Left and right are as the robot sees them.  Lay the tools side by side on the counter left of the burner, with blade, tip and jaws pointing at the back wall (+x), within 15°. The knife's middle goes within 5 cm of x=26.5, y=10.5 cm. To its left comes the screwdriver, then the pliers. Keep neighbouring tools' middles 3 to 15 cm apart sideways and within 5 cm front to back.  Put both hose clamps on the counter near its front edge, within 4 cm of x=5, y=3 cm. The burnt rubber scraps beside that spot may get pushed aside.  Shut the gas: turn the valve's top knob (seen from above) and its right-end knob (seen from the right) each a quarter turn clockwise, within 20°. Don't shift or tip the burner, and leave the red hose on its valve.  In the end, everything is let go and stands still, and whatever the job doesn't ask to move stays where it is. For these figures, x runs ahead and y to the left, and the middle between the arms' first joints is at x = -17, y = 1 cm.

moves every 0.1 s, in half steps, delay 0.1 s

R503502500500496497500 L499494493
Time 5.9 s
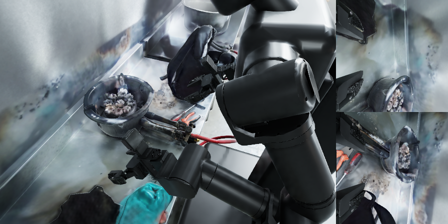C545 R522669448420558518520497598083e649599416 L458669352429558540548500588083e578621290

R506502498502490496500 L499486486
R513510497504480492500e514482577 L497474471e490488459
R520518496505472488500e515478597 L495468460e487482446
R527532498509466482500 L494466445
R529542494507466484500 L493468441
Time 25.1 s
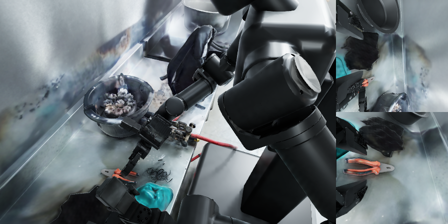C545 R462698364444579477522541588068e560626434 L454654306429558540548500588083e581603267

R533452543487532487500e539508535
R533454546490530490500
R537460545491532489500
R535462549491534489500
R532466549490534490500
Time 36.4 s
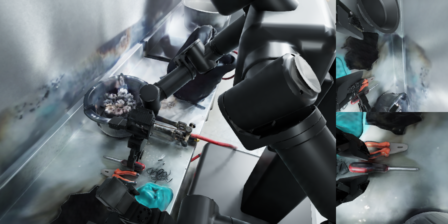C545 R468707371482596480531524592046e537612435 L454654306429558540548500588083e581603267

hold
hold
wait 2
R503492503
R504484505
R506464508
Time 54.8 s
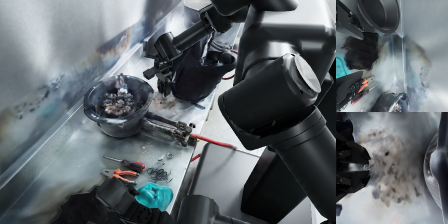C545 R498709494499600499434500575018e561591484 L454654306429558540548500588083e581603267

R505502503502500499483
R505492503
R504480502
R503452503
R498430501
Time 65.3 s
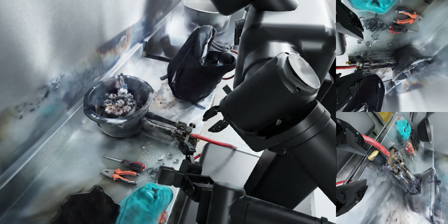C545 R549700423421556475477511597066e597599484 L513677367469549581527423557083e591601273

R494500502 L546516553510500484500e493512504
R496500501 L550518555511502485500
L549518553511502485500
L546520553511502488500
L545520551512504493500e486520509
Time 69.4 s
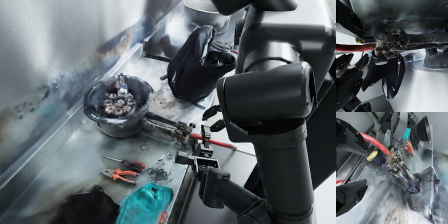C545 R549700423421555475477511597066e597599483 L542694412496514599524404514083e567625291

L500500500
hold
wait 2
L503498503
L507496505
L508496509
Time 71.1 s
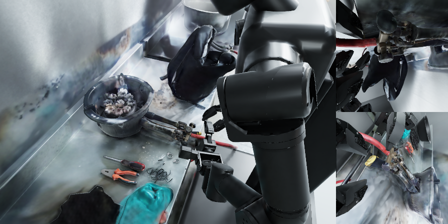C545 R549700423421555475477511597066e597599483 L545693418496514599523404515083e566627294

L503500513e487504503
L503500513e484506503
L505502512
L505500512
L501498507
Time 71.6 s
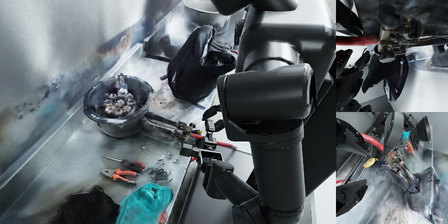C545 R549700423421555475477511597066e597599483 L547694421497514599524404515083e565627295

L498498504
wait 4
L497498497
L498498491
L498498481
L498498476
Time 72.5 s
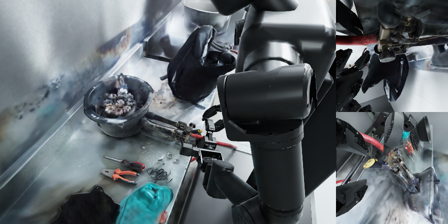C545 R549700423421555475477511597066e597599483 L546693420496514599524404514083e565627294

L500500466
L498500460
L499502452
L499500452
L500500456
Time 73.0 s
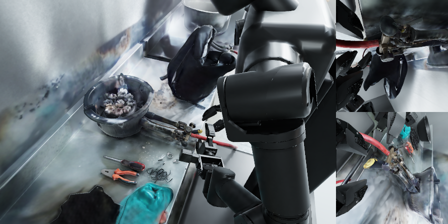C545 R549700423421555475477511597066e597599483 L545693411496514599524404514083e565625288

L500500474
L501500479
L501498479
L501502476
L499502480
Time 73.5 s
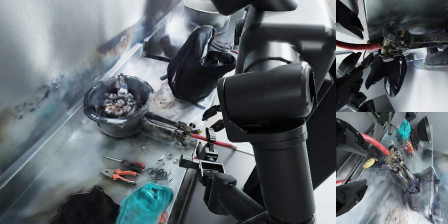C545 R549700423421555475477511597066e597599483 L545692405496514599524404514083e564623283

L500500482
L499500480
L500500482
L500500484
L501500492
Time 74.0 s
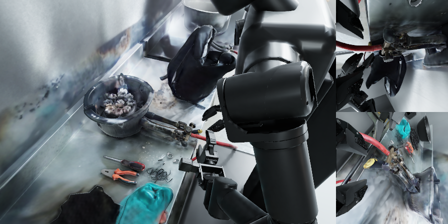C545 R549700423421555475477511597066e597600483 L545692402496514599524404514083e564622281

L502502496
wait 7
R502502496512500508500
R505504493523498515500
R508508488528498518492
R508510494532498520492
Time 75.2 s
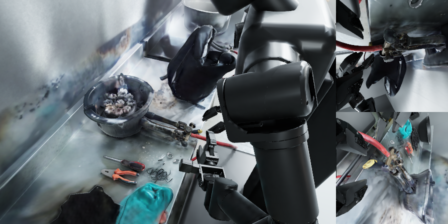C545 R549700422415550482476495597065e597604480 L545692401496514599524404514083e564621281

R507510489532498520487
R506510492532498520491
R507510489532498520483
R507510489532498520486e523530465
R501510492521498513484e527520473
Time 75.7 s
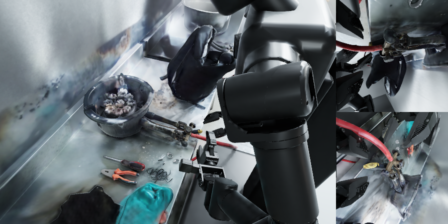C545 R550702419407536492478464590045e597611473 L545692401496514599524404514083e564621281

R494510499514502507490
R490506500509502505494
R489502496
R489502499e516498497
R489502499e520496499
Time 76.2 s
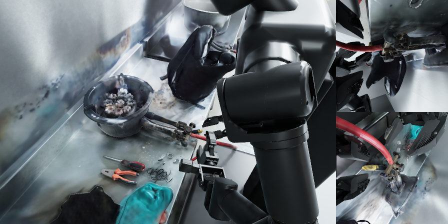C545 R547704418406533494480457588035e600614469 L545692401496514599524404514083e564621281

R488502502
R487502497
R487502497
R486500496
R485500497e509498498
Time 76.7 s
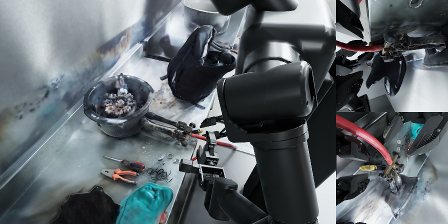C545 R545704418406534495480457588035e602614469 L545692401496514599524404514083e564621281

R485500497e512498498
R489502499
R489502499
R487502497
R486502499
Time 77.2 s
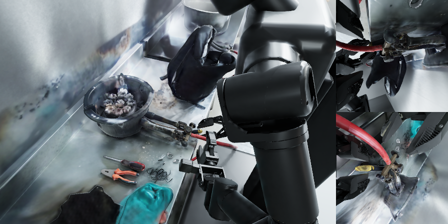C545 R542705417406534495480457588035e602614468 L545692401496514599524404514083e564621281

R483500496
R487500497
R492498499500500500465
R496500501500500500465e510498500
R498500501500500500474e510498500
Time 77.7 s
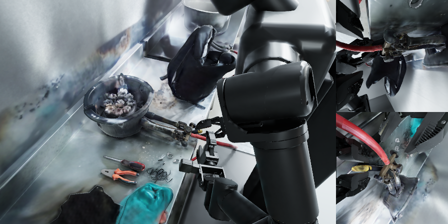C545 R539705416406533495480457588019e602615468 L545692401496514599524404514083e564621281

R503502503500500500482
R503500503500500500482
R503500503502500499483
R508500504
R513500503
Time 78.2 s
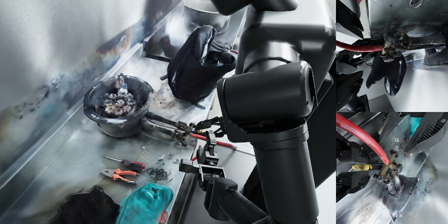C545 R540705417406534495480457588019e603614468 L545692401496514599524404514083e564621281

R514500501
R517500502
R518500503
R517500502
R516500500
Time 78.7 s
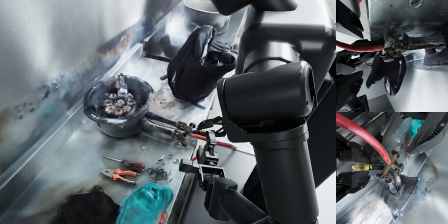C545 R543705418406534495480457588018e604614468 L545692401496514599524404514083e564621281

R517500502
R517500502
R515500503e519496498
R517498502e520496496
R514498504
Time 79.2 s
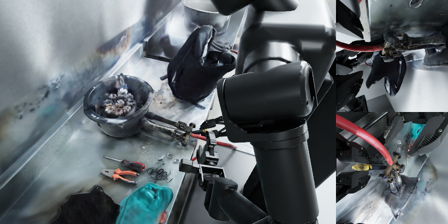C545 R547705418406534495480457588018e606614468 L545692401496514599524404514083e564621281

R513500503
R513500503
R513498503
R508498501
R504498499
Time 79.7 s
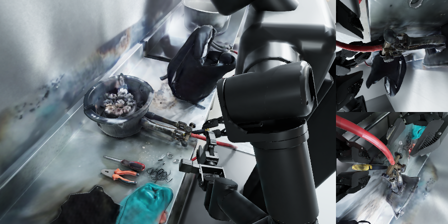C545 R549705419406534495480457588018e608613468 L545692401496514599524404514083e564621280

hold
hold
R507498499 L494490492
R513498500 L486482486
R524500504 L471468472498498501500
R532500507 L462458464
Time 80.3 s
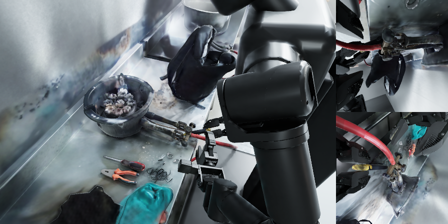C545 R552705420406534495480457588018e609613467 L541688397496515599524404515083e563619276

R526500507 L470466470
R530500514 L470468470500498503500
R535498520498504501490e528494493 L466462466497496503500
R538502531500506500490e534492490 L457462458495496504500
R533502537500508500490 L456462456495496504500
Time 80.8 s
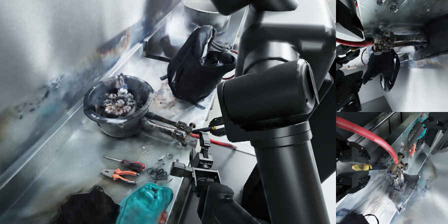C545 R559705423406534497482458589018e612612467 L533680389493516598525405517083e560612266

R524500545500510500490 L456468456495494504500
R523500543502510499490 L456472456494492505500e499464464
R516486536502508499490 L459478456492492506500e501464470
R512476527500506500490e526474512 L461482459492492506500
R506476516e526476510 L469488469494494505500
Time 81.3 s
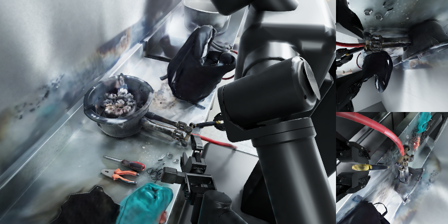C545 R564702433406534503487457589018e616609468 L522674378486521597528407525083e558604258

R504474507 L478490477495496504500
R498472501 L483494483495496504500
R497474500 L486496486497496503500
R496476498 L488496489497498503500
R497480500e517484504 L490496490
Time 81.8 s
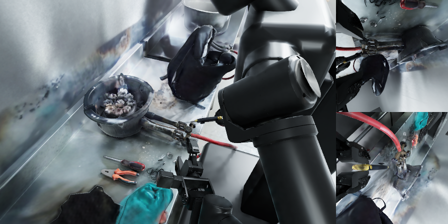C545 R565697434406534504488457590018e620604471 L518673373483525595530409529083e557600255

R499482498e518486500 L489494493497498503500
R500484500 L491496492
R497484500 L491496492498498501500
R496486498 L492498494
R497492500 L496496498
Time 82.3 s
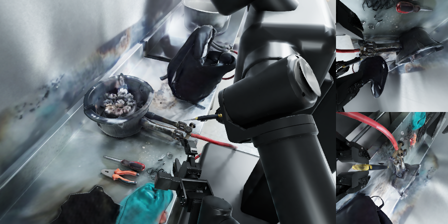C545 R565693434406534504488457590018e622600473 L515672371481526595530410531083e557598253

R499496498
hold
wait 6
R490490498500504500490 L494498492497498503500
R482482494500508500490 L489496486494498505500
R463466487501510502490 L478492474488496510500
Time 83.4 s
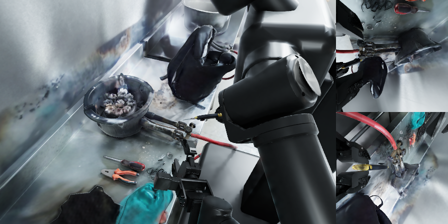C545 R563691433406534506491457590018e622599474 L514671370479528594531411533083e556596252

R451454481501512502490 L469488463485496513500
R459460485498510501490 L479490471488498510500
R458464480498508501490e512490498 L472490466486498511500
R453464481501506502490e513492497 L463486455481496515500
R443458475498506504490 L455484449478494518500
